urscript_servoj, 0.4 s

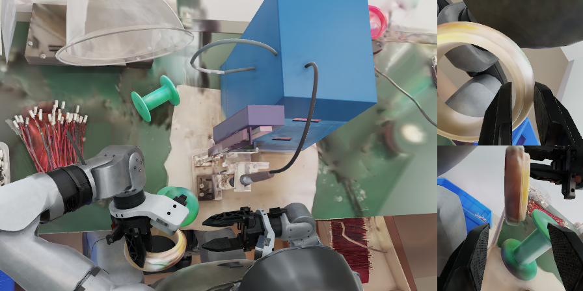R joints 10 -28 16 7 4 -69 69, 85 -30 74, -5 99 -9, 79 9 61, 49. L joints -75 63 -93 -23 -46 21 -83, 59 90 105, -86 -21 -46, -49 59 64, 16. Camera 143 191 852, 13 -31 -94, -7 -95 30
servoj([0.1665, -0.4800, 0.2722, 0.1308, 0.0717, -1.2043, 1.1994]) # right
rq_move(104) # right
servoj([-1.3124, 1.0998, -1.6153, -0.3980, -0.7998, 0.3635, -1.4484]) # left
rq_move(206) # left

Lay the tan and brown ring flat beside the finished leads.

servoj([0.1953, -0.6060, 0.2371, 0.0865, 0.1515, -1.1827, 1.2127]) # right
rq_move(101) # right
servoj([-1.3680, 1.2069, -1.7450, -0.3970, -0.7372, 0.2387, -1.4366]) # left
rq_move(255) # left
